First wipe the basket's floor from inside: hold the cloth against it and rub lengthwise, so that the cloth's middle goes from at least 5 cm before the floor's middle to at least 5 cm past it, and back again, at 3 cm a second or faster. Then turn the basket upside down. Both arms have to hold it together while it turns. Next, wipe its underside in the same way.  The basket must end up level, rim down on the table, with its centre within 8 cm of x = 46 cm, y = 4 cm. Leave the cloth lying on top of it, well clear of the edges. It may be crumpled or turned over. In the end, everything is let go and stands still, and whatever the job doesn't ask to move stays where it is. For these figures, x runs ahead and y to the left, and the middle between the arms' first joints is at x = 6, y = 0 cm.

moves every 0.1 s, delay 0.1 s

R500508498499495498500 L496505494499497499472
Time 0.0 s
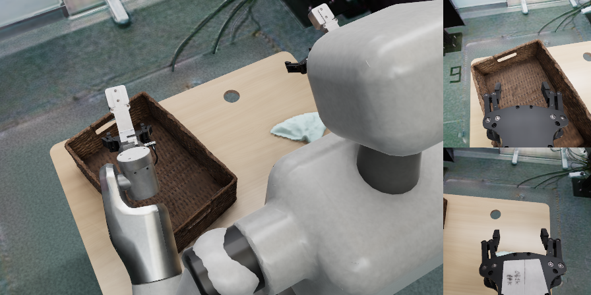C557 R543712453456557569583497556070e621703353 L440714399472559576594502533070e476703278

R499515495497490495500 L492510489497494498472
R501523493496486492500 L489516483495492497481
R500524493496484492500 L488518481495491496495
R501525494496484491500 L487521479495490495500
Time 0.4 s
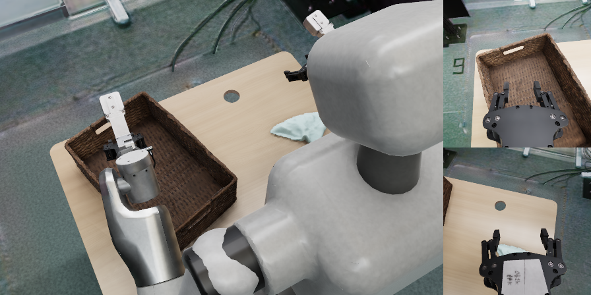C557 R542718451450563559573494568070e628698358 L437718394467563571591502541042e479704278

R501525494496485491500e529470532 L487521478495489495500e509501496
R500525494496484492500e525469533 L486521478495489496500e507501497
R502525495496484491500 L485521478494490497500
R502525495496484491500 L486521478494490496500
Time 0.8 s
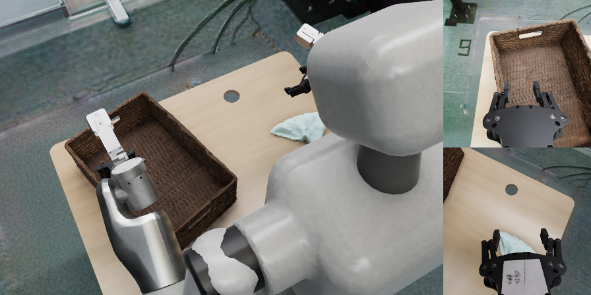C557 R541728447445572542554492584070e639688370 L431726386461569561584500554042e484705277

R501524495496484491500 L487521479495489495500
R502524495496484491500 L489518482496491496500
R501523496497484492500 L491515485496493497500e499500499
R501524496497485492500 L495509491497496498500e492498495
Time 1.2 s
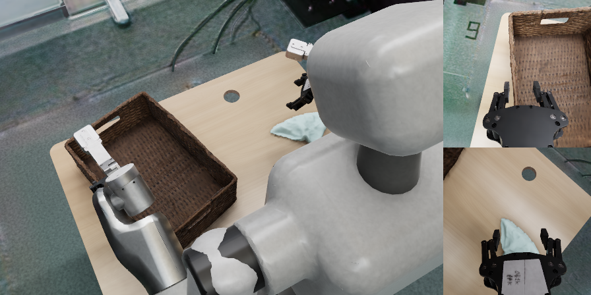C557 R541738444446581524532493594070e640680380 L426733378458575550576499565042e489706279

R501523496496485492500 L497503496
R500514498497491495500
R500510500499493496500
R498512496498491496500 Le489497493
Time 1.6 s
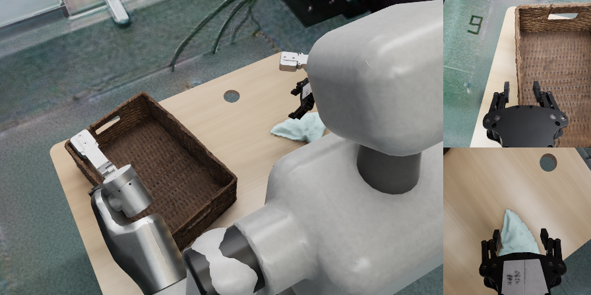C557 R542746442451586512515495599070e637677387 L425735377458577548575500566042e487705278

R499513497498491496500 Le485496491
R499509499498494497500 L498501499
R499508499498495497500
R498507499499495498500
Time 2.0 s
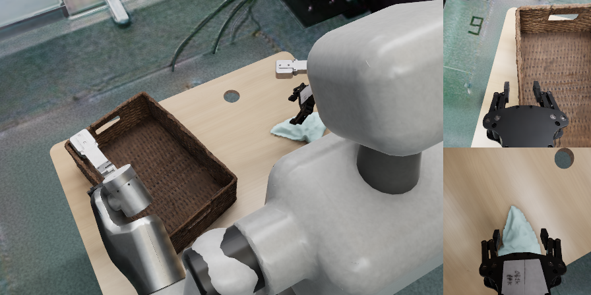C557 R542751440454589504504498600070e634676391 L425734377457577548575500566042e484704276

R499507499499495498500 Le483494490
R500507498499495498500 Le479492488
R499507498499495498500 L498500498
R499504499499497498500
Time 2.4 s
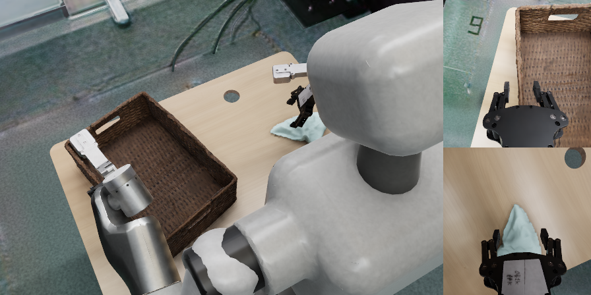C557 R542754439457590499496499600070e631676393 L425734377457577548575500566042e480703274

hold
Le488495493
Le489495493
hold
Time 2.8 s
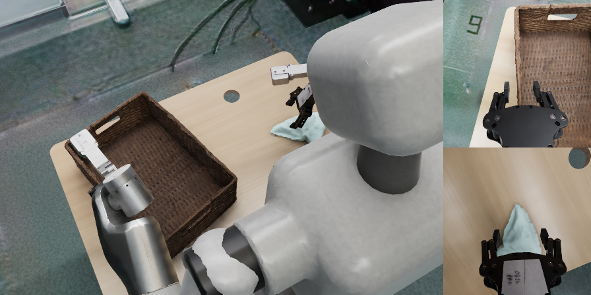C557 R541754439458591498495500600070e630676394 L425734377458577548575500566042e478702273

hold
hold
R498508500 L499507502
R496516501 L497513504
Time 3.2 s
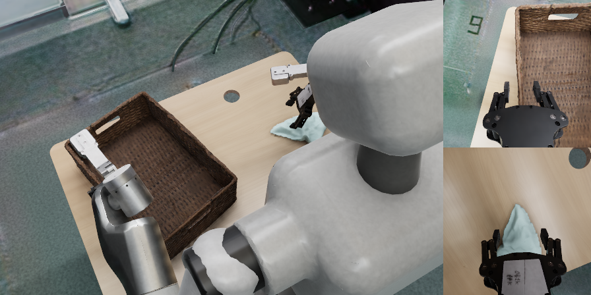C557 R541755440458591498495500600070e630676394 L425735377457577548575500566042e477702273

R496523500 L496517504
R498527499 L495517505e482493496
R500528498 L495518505e481492496
R501526498 L494518503
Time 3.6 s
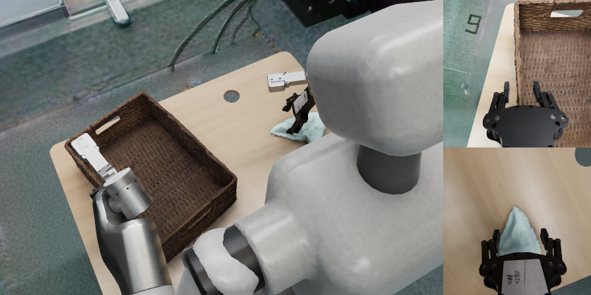C557 R540763440458591498494500600070e626679393 L424741379458577548575499567042e473700272

R501520498 L496516504
R501514498 L496515504
R500507499500500500489 L497508503500500500460
R501503499500500500489 L498503501500500500460
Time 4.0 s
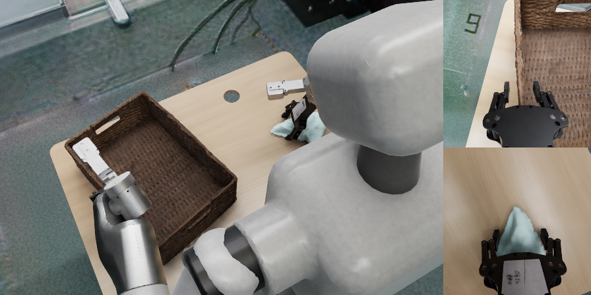C557 R540770440458591498495500600069e624682393 L422748380458577548575500566035e470699272

R500501499500500500483 L499499500501500500470
R501501499500500500487 L499499500500500500490
R501501499500500500485 L501499503500503500492
R501501499500500500491 L503499507500507500492
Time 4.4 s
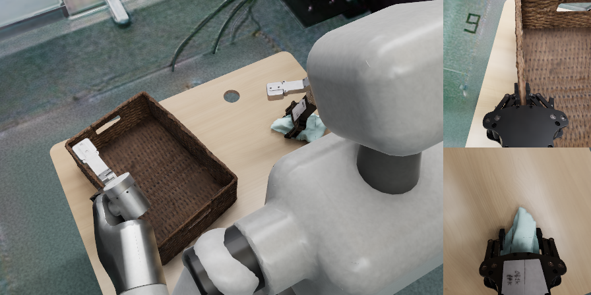C557 R540770440458591498495500600050e624682393 L422748381458577549575500566009e469699272

R500500499500500500487 L506500512500513500492e475487497
R501500500500500500489 L507500515500516501492e470483498
R501500500500500500460 L508500516500517501492
R501500500500501500460 L509500516499517501492
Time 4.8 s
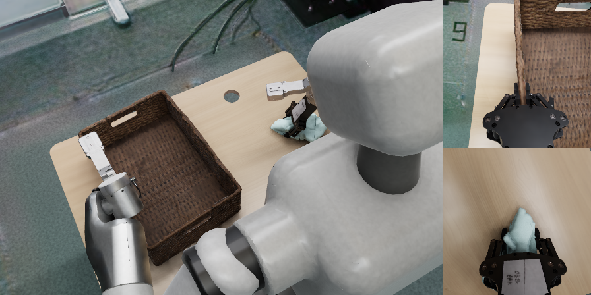C557 R540770440458591498494500600044e624682392 L425748386468577556586499551009e461694272

R501490499500503501460 L510499517499517501492
R501480499500505502460 L511499518500517501491
R499469500501507503460 L513500518500517500491
R498464500501508503490 L513500518500517500491
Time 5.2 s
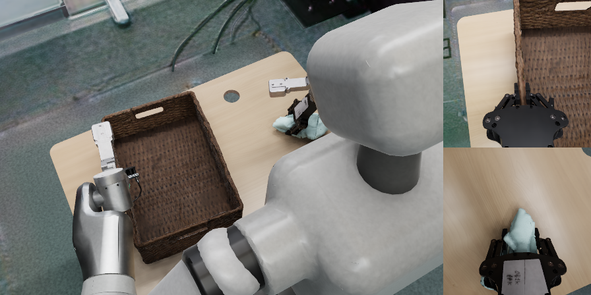C557 R541765439457590500500500600043e627681391 L430748393482577562596500528009e452689274

R498462499501508503490 L515499518500517501491
R499462499501508503490 L516499518500517501491
R499462499501508504490 L518500518500517500491
R499462499501509504490 L518500518500516500491
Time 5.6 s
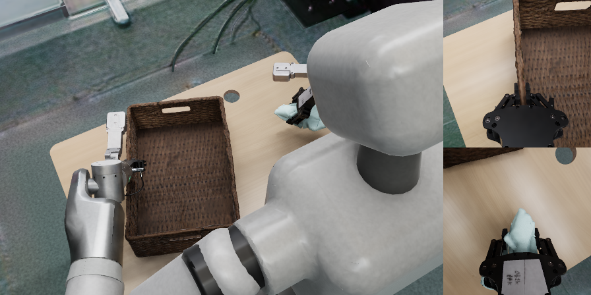C557 R541751439454589506513499599043e634678389 L437748400498576564600500504009e445684280

R499462499502509503490 L520500517500516500491
R498461498502508503490 L522499517500517500491
R498461497501508503490 L524500517500517500491
R498462498501508504490 L525499518500517500491
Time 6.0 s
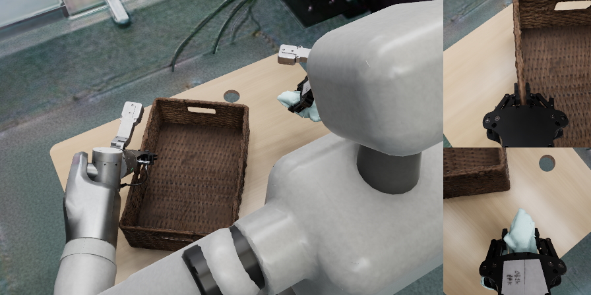C557 R541736438453587514526499597043e638677386 L446748407513577563598500480009e441682288

R496463494501508504490 L527499517500517500491
R494464490501509504490 L528499517500517500491
R488469481501508504490 L529499516500517500491
R489476478502508502490 L529499516500517500491
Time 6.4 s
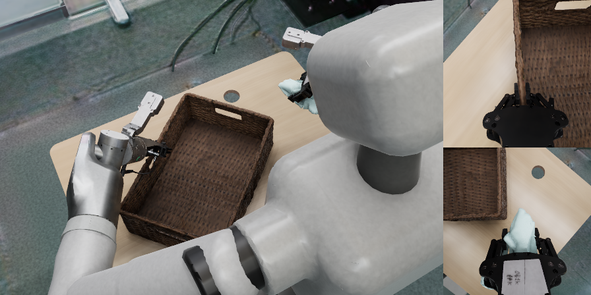C557 R539723435451584520539500592043e639678383 L456748413528577558590500457009e439680298

R487486474502507502490 L531499515501517500491
R486493472502506502490 L532499514501517500491
R486498474500504502490e496511494 L533499512500517499491
R488498480500503502490 L533499512500517499491
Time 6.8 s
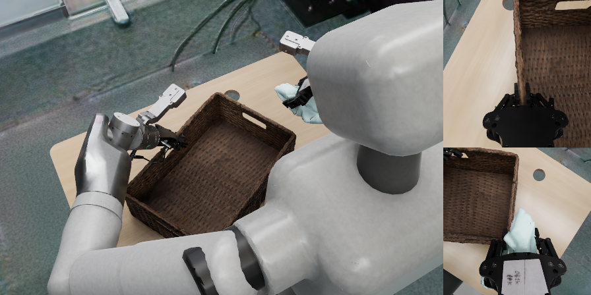C557 R535718426452583528548499587043e640678382 L469748418541577549577500436009e440679308

R492498487500503502490 L533500511500517500491
R492499488500502502490e501497502 L535499510500517500492
R495498494e505488508 L536499508500518500492
R499498498 L536499507501518500492
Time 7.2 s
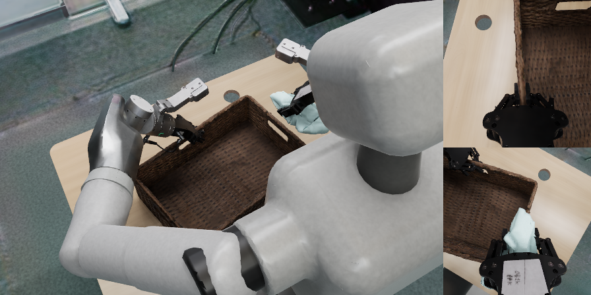C557 R533719421451582530552500585043e639679382 L482748422552577538560500420009e443678320

R499497501 L529499506501514500492
R498498500e505486509 L523500504500511500492
R498497500e506482511 L512499503500505500516
R501497502 L505499501500502500516
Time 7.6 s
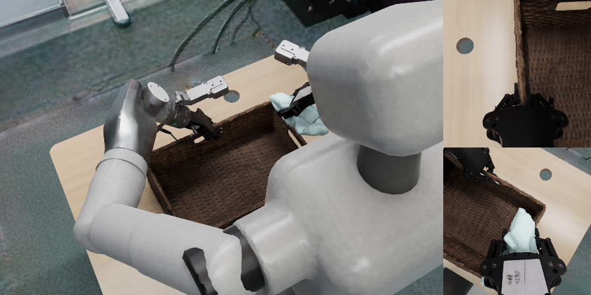C557 R532719421451582530552500585043e641676384 L493748424558577528544500410009e447677328

R499498500 L497493499500500500540
L494486497500500499531
Re505482510 L489478495501500499520
Re506479511 L488476495501500500505
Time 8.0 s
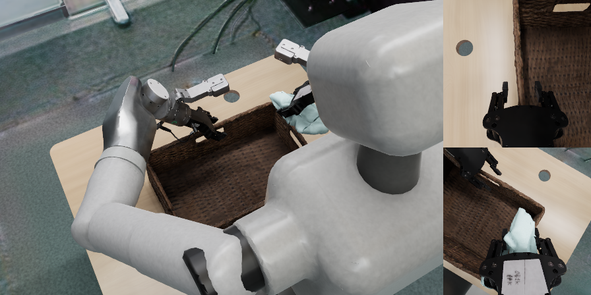C557 R532718421451582530552500586043e641673386 L492745423558577527543499410049e446676328

R502500502 L489478496
L495487498
L495489499
Re503487506 L496489498
